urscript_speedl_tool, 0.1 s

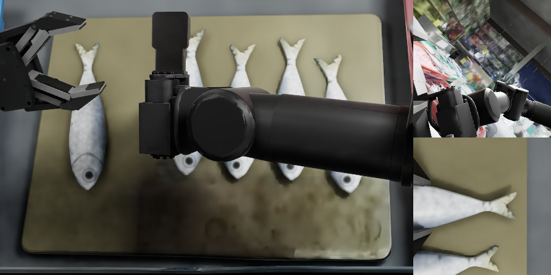R -110 794 306, 2 91 40, 100 0 -4, 52. L -199 573 287, 99 -10 11, 15 68 -72, 73. Camera 1624, -10 95 30, 99 10 0

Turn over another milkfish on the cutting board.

speedl(in_tool([0.000, 0.000, 0.000, 0.00, 0.00, 0.00]), a=5) # right
rq_move(93) # right
speedl(in_tool([0.000, 0.000, 0.000, 0.00, 0.00, 0.00]), a=5) # left
rq_move(80) # left
